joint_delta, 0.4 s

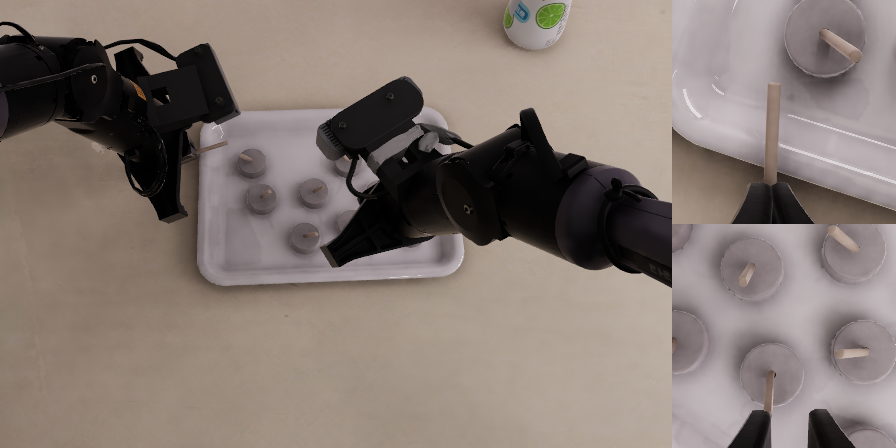R joints 40 109 -58 8 21 -8, 313 -43 73, 32 29 -90, 63 -78 -3, 12. L joints -21 110 -64 -14 29 64, 381 148 40, 27 -23 -93, -92 -34 -18, 2. Camera 6 -1 696, 42 -1 -91, 4 -100 3

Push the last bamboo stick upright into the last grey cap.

R408501418632675380511 L394425631433279419498
